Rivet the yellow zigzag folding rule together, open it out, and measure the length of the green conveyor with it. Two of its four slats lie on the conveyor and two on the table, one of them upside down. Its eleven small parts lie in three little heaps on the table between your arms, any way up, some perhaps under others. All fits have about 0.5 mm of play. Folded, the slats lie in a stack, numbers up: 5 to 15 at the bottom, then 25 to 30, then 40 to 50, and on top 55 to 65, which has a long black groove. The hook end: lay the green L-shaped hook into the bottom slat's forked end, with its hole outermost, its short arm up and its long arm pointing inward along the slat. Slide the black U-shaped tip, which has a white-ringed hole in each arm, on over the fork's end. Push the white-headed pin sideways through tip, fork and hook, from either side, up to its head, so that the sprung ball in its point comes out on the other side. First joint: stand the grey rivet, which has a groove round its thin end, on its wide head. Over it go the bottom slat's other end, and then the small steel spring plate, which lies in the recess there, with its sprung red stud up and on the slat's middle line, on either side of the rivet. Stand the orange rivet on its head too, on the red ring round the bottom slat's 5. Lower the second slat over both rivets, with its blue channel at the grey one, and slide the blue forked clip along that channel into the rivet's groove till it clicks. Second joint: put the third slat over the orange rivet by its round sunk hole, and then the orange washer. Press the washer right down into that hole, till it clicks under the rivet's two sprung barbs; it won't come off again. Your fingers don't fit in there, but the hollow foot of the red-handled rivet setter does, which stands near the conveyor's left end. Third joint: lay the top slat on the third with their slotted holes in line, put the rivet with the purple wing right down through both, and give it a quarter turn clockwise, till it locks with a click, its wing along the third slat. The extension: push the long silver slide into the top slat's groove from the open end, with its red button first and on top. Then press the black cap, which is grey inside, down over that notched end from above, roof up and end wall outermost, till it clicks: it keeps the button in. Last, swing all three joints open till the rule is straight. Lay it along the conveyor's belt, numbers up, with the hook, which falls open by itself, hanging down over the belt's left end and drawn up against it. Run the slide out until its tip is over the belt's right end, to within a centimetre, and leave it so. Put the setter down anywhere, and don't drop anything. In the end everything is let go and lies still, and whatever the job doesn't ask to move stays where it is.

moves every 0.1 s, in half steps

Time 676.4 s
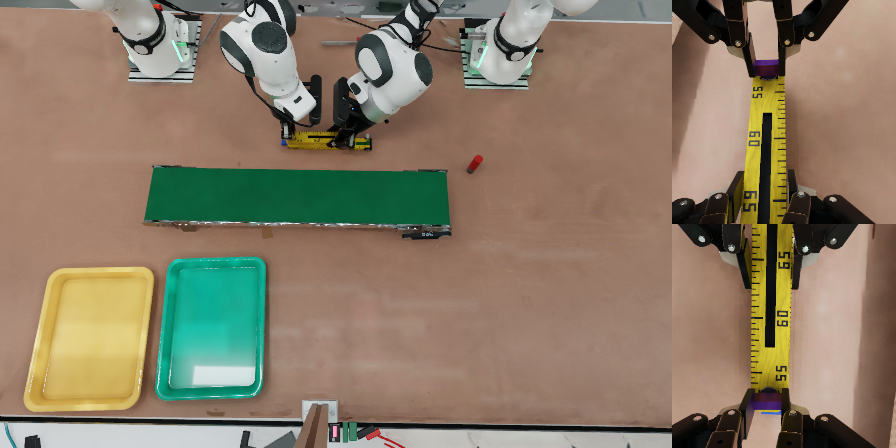C571 R472749399505600500501500400026e403604454 L498756399442582499501501600042e583612442

R498512500500502508490
R496508492498500506490 L498494498
R494506490 L496490496
R492506490 L496490496
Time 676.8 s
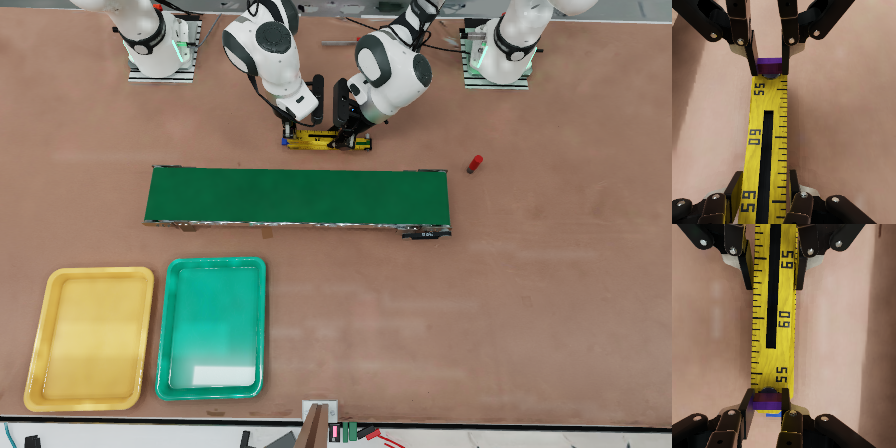C571 R472750400503600501500501400026e404604454 L498757399443582500501500600042e583613442

R492506490 L496490496
R492506490 L496490498
R492506490 L498490498
R492506490 L500492498
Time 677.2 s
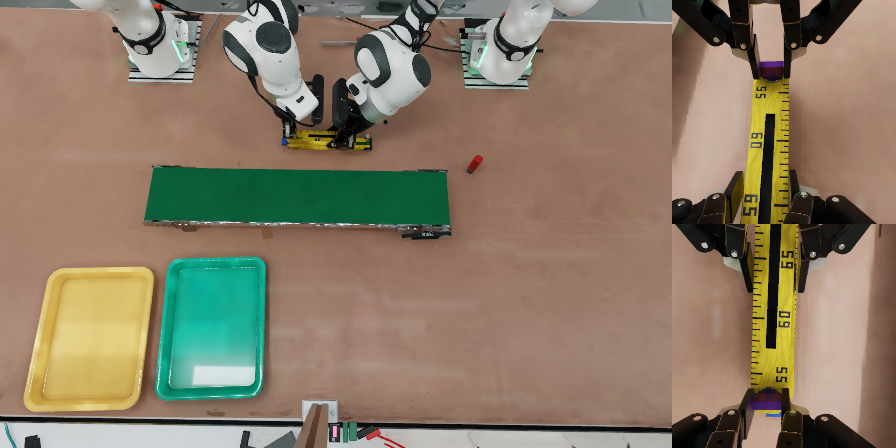C571 R472750400503600501500501400026e404604454 L497756399443582500501500600042e583612442

R492506490 L502494500
R492506490 L502494500
R492506490 L502494500
R492506490 L502494500
R492506490 L502496500
R492506490 L504498500
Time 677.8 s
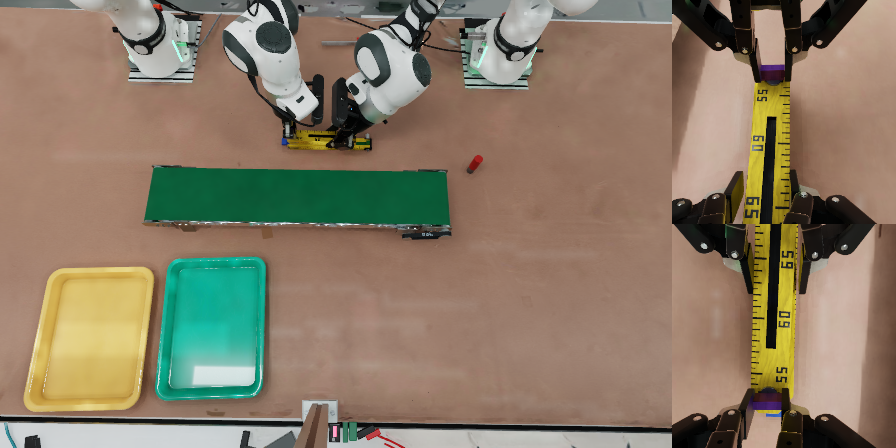C571 R472750400503600501500501400026e404604454 L497756399443582500501501600042e583612442

R492506490 L504500502
R492506490 L504500502
R492506490 L504500502
R492506490 L504500502
R492506490 L504500502
R492506490 L504500502
R492506490 L504500502
R492506490 L504500502
R492506490
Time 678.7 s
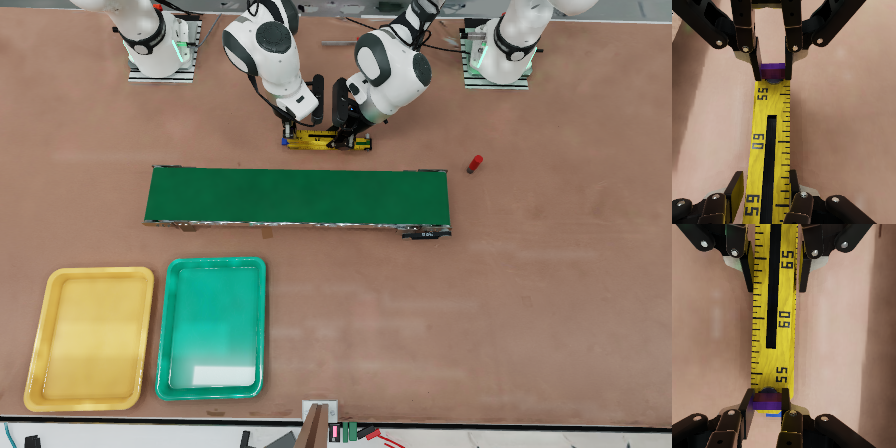C571 R472750400503600501500501400026e404604454 L498756399443582500500501600042e583612442

R492506490
R492506490
R492506490
R492506490
R492506490
R492502490
R492496490
R492496490 L498500500500500500460
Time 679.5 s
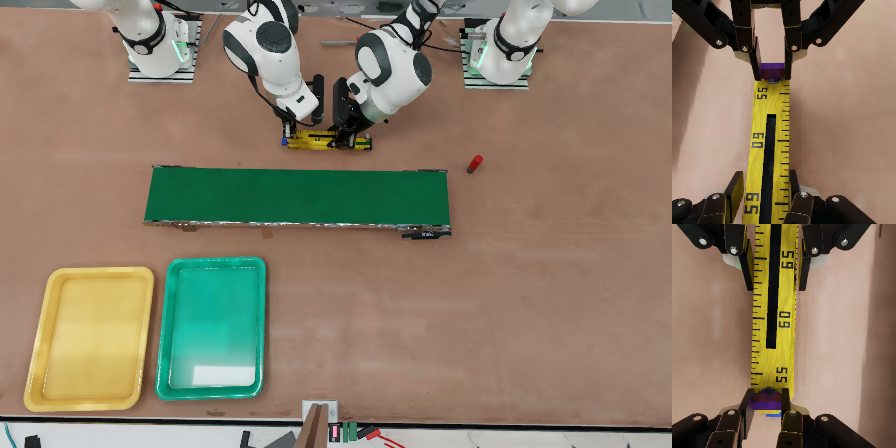C571 R473750400503600501500501400026e404604454 L498756399443582500500501600042e584612442

R492496490 L498500500500500500460
R492496488 L498500500500500500460
R492496488 L498500498500500500465
R492496488 L498500498500500500465
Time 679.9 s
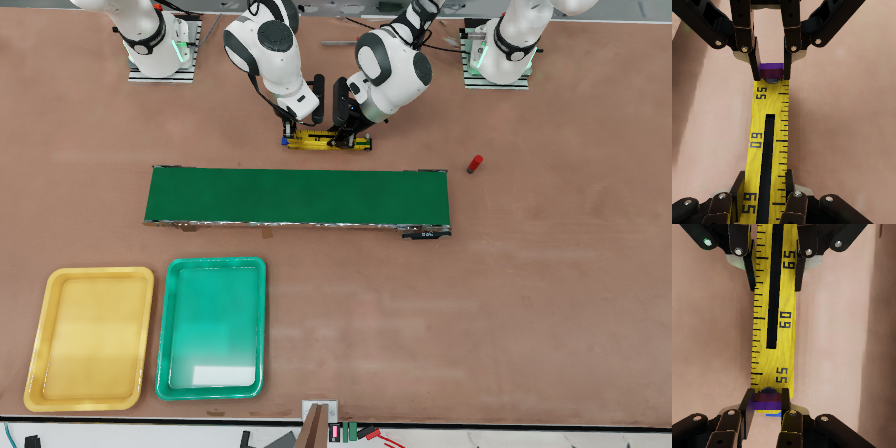C571 R473750400502600500500500400026e404604454 L498756399443582500500501600035e584612442

R492496490 L498500498500500500465
R492496490
R492498490
R492498492
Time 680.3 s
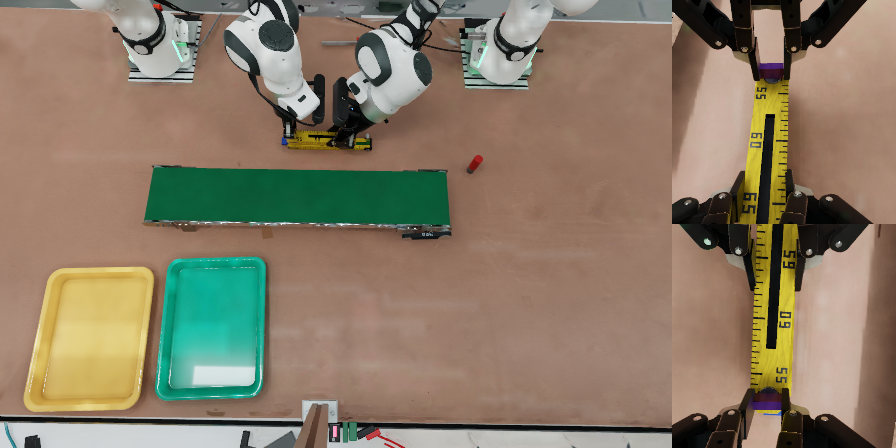C571 R472749400502600499501499400026e404604454 L498755399443582499500501600035e584612442

R492498494
R494500496 L500508502
R494500496 L500512504
R494502496 L500516504
R494504496 L500520504
R494504496 L500520504
R494504498 L500520504
R494504498 L500520504
R494504498 L500520504
R494504498 L500520504
R494504498 L500520504
R494504498 L500520504
R494504498 L500520504
R496504498500518500490 L500520504
R496504500500534500490 L500520504
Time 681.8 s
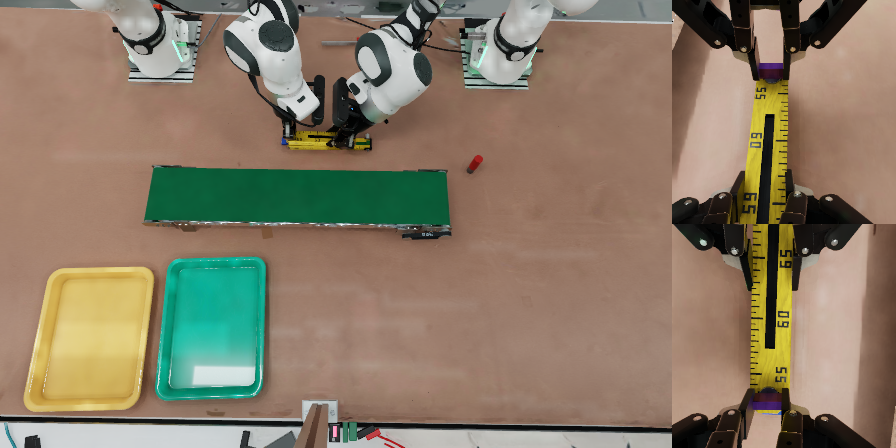C571 R472749399502600499499499400026e404604454 L498755399443582499500501600035e584612442

R498504502500546500490 L500520504
R498506502502552500490 L500520504
R498506502502554500490 L502520504
R498506502502556500490 L502520502
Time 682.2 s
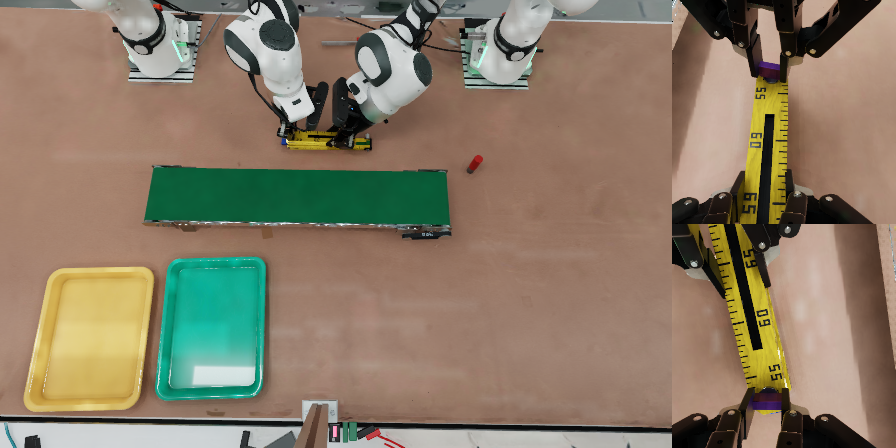C571 R472749399501600498472498404026e404604455 L497755399442582500500500600035e584612442

R500506502502556500490 L502520502
R500506502502556498490 L502520502
R500508502504556498490 L504520504
R500508502504558498490 L504522504
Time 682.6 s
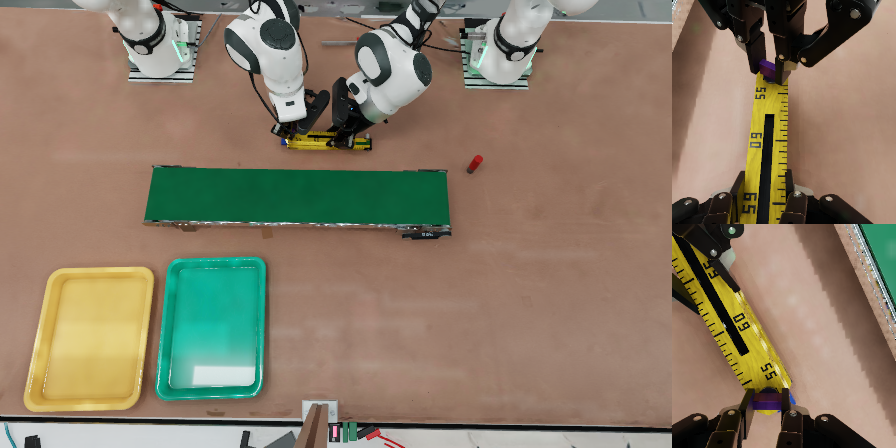C571 R471749400500600497447498415026e405604456 L497755399442582500500500600035e584612442

R500508502504558498490 L504520504
R502508502504558498490 L504522504
R502508502504558498490 L504522504
R502508502504558498490 L504522504
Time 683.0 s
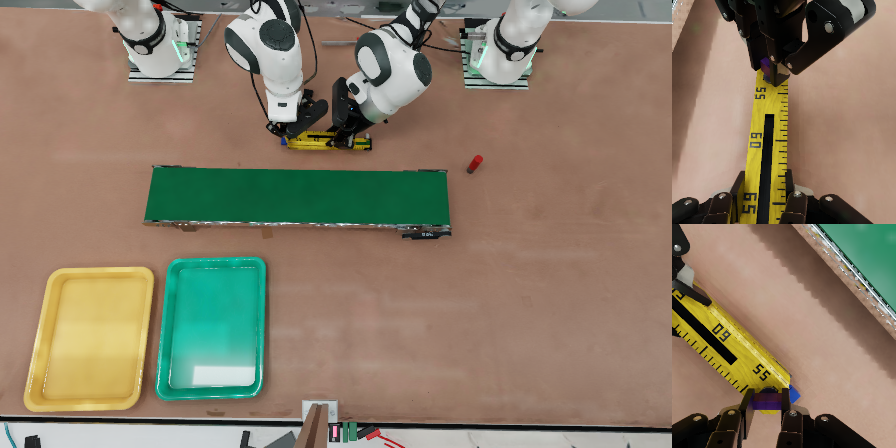C571 R471749400500600497425498434026e405604457 L497755399442582500500500600035e584612442

R502508502504558498490 L504522504
R502508502504558496490 L504522504
R502508502502558496490 L504522504
R502508502502558498490 L504522504
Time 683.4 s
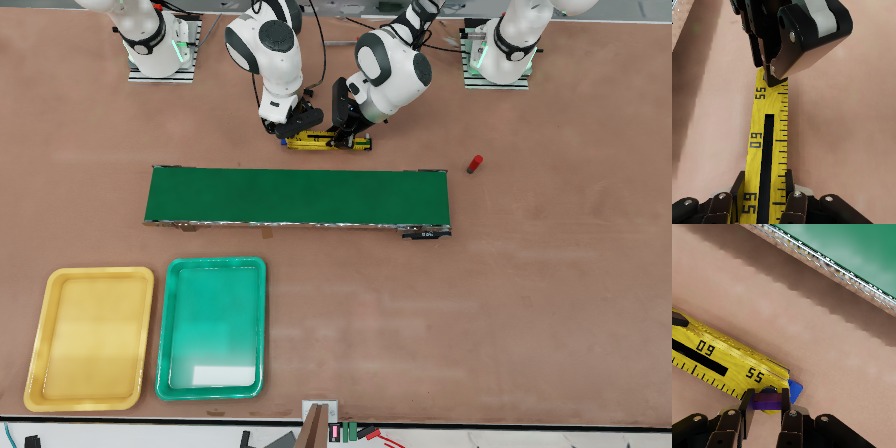C571 R471749400499600497409498458026e406605458 L497755399442582500500500600035e584612442

R502508502502558498490 L504520502
R502508502502558496490e504502498 L504520502
R502508502502558496490e504502498 L504520502
R502508502504558496490 L504520502
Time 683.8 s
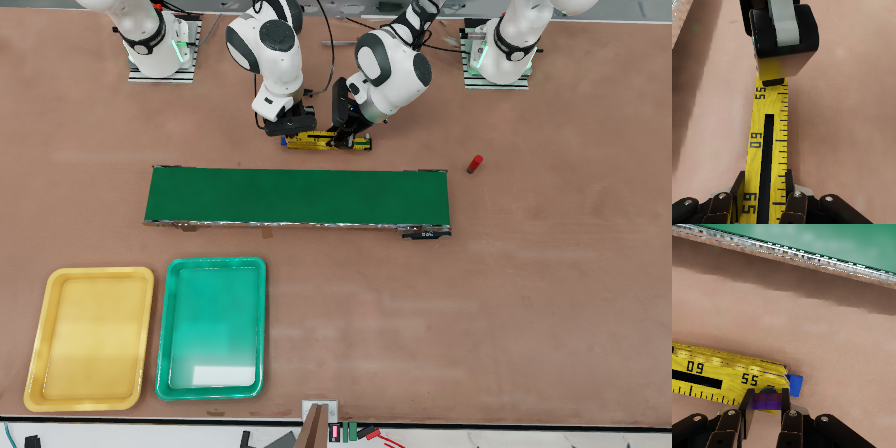C571 R471749401499600497401498485026e406605458 L497755399442582500500500600035e584612442

R502506502504552496490 L504520502
R502506502504546496490 L504520502
R502506502502536496490 L504518502
R502506500502528496490 L504518502
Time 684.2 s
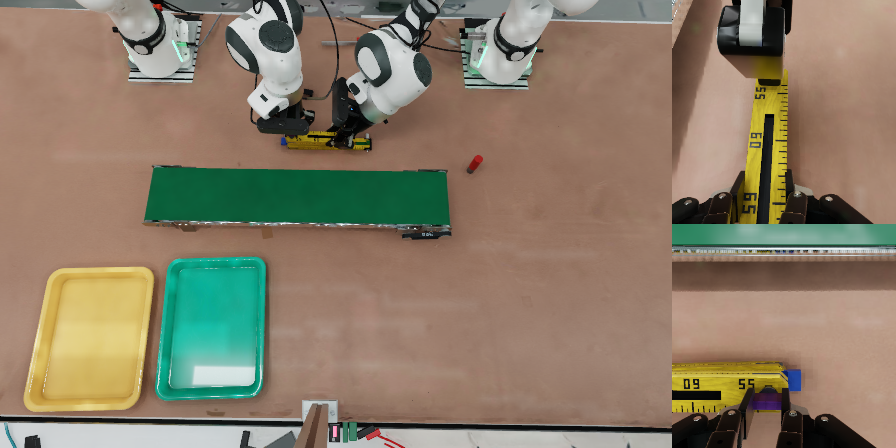C571 R471749401498600497400498506026e406605458 L497755399442582500500501600035e584612442

R502506502502518496490 L504518502
R502506502502512496490 L504518502
R504506502502508496490 L504518502
R504506502502506496490 L504518502
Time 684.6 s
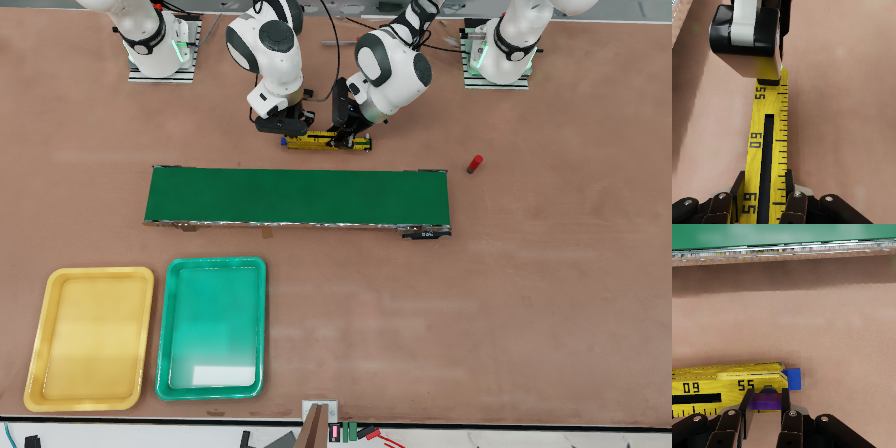C571 R471749401498600497400498509026e406605459 L497755399442582500500501600035e584612442

R502506502502506496490 L504518502
R502506502502506496490 L504518502
R502506502502506496490 L504518502
R502506502502506496490 L504518502
R502506502502506496490 L504518502
R502506502502506496490 L504518502
R504502502502506496490 L504512502
R504500502502506496490 L504506502
R504498502502506496490 L504500502
R504498502502506496490 L504500502
R504498502502506496490 L504500502
R504498502502506496490 L504500502
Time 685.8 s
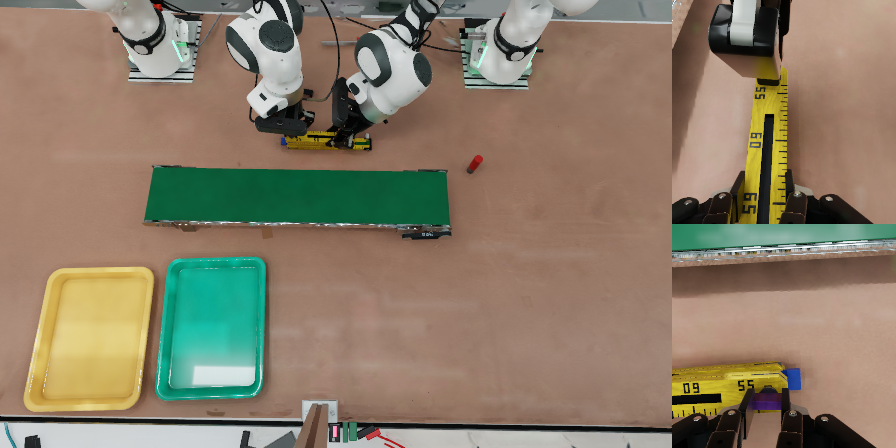C571 R471749401498600497400498510026e406605459 L497755399442582500500501600035e584612442

R504498502502506496515 L504500502500500498517
R504498502502506496515 L504500502500500498517
R504498502502506496515 L504500502500500498517
R506498504502504496508 L504500502500500498511
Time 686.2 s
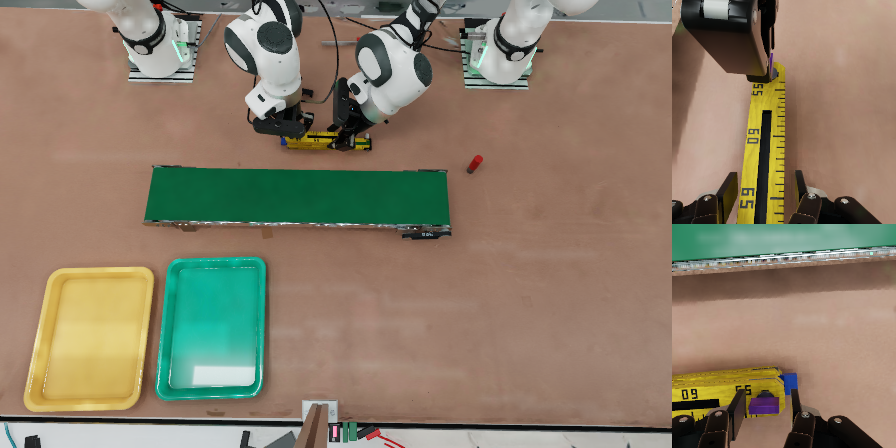C571 R470749399498600497401498511041e406605459 L498756399443582500501501600052e584612442

R510500512504502496500 L498494498
R514500518504502496500 L494492496
R512500516 L494492496
R508500512 L494492494
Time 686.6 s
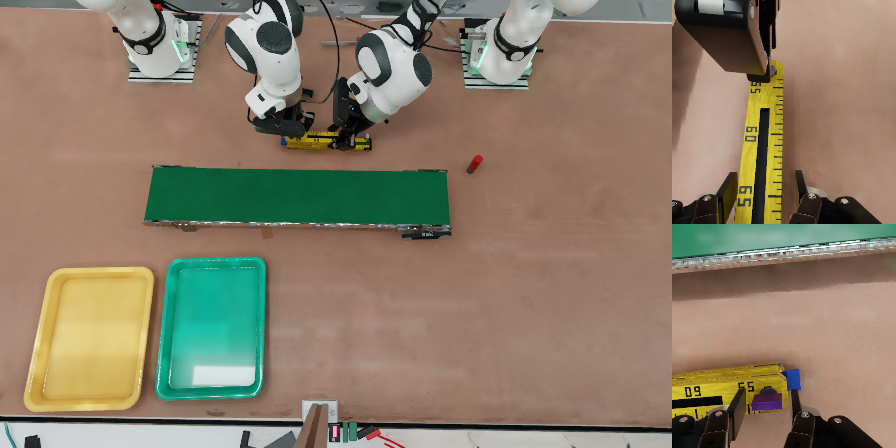C571 R471749401499600498401499513041e406605459 L498756400443582500501500600052e584612442

R506500506 L494492494
L494492494
L496492494
L496494496
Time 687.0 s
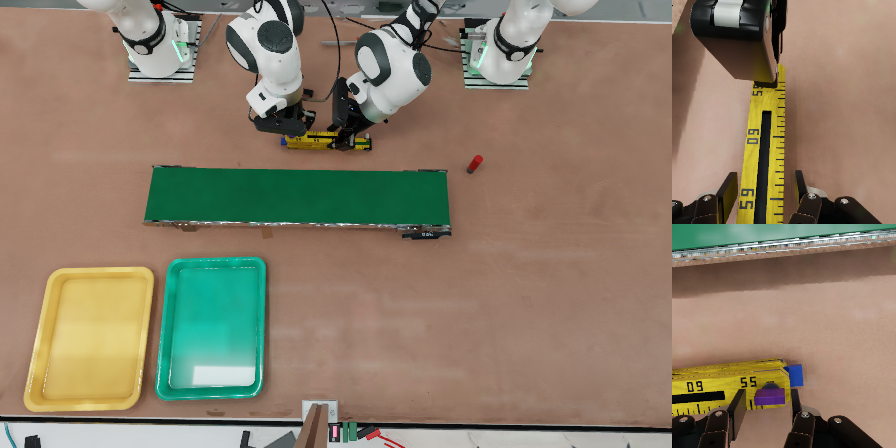C571 R472749402499600498401499513041e406605459 L498756399443582500501500600052e584612442

L498496498
hold
hold
hold
